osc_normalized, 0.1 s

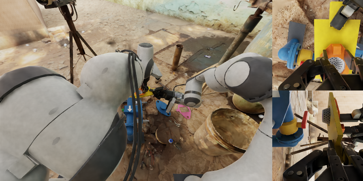R 568 -117 311, 30 95 2, 0 -2 100, 13. L 556 -57 336, 1 -1 -100, -97 -25 -1, 37. Camera 60 -12 919, 64 1 -76, 1 -100 -1

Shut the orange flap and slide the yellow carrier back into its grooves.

[0.000, 0.000, 0.000, 0.000, 0.000, 0.000, 1.00, -0.002, 0.000, 0.019, 0.000, 0.000, 0.000, 0.04]
